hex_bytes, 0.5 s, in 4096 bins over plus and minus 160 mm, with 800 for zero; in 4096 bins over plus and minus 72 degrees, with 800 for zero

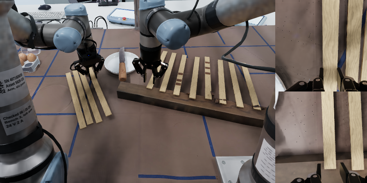R 33 517 571, -1 100 0, 95 1 -31, 36. L -227 574 666, 0 100 0, -92 -1 -40, 23. Camera 601, -2 71 70, 100 3 0

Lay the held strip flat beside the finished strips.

7F480580A8007FB80197080B7FA8488008017FDFFF
